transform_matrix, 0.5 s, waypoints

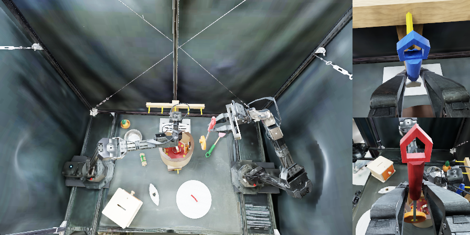R 119 -166 511, -15 93 -34, 99 15 -2, 17. L 289 -7 220, 84 1 -55, -1 -100 -3, 17. Camera -204 -17 1252, 44 0 -90, 3 -100 1
right matrix: -0.027 0.989 -0.146 0.119 0.336 0.146 0.930 -0.166 0.941 -0.024 -0.336 0.511; gripper: 0.017
left matrix: 0.548 -0.008 0.836 0.289 -0.029 -1.000 0.009 -0.007 0.836 -0.029 -0.548 0.220; gripper: 0.017

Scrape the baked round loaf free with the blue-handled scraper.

right matrix: -0.024 0.989 -0.146 0.119 0.337 0.145 0.930 -0.166 0.941 -0.027 -0.337 0.511; gripper: 0.000
left matrix: 0.546 -0.006 0.838 0.297 -0.017 -1.000 0.004 -0.007 0.838 -0.016 -0.546 0.223; gripper: 0.000
